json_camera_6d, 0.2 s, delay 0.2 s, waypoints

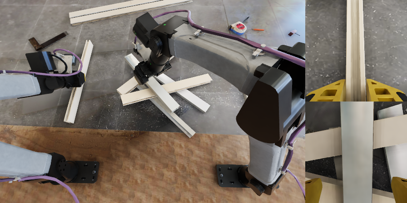R -12 -107 546, -23 22 95, 80 -52 32, 75. L -342 -116 630, 5 -30 95, 100 3 -5, 18. Camera 578, -2 -36 -93
{"right": {"position": [-0.012, -0.107, 0.546], "rotation": [-0.560, -0.827, 0.058, 0.795, -0.516, 0.317], "gripper": 0.075}, "left": {"position": [-0.342, -0.116, 0.630], "rotation": [0.012, -0.952, -0.305, 0.998, 0.028, -0.048], "gripper": 0.018}}

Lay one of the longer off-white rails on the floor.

{"right": {"position": [-0.014, -0.107, 0.546], "rotation": [-0.552, -0.832, 0.054, 0.799, -0.508, 0.322], "gripper": 0.075}, "left": {"position": [-0.341, -0.117, 0.631], "rotation": [0.019, -0.948, -0.319, 0.998, 0.038, -0.055], "gripper": 0.004}}
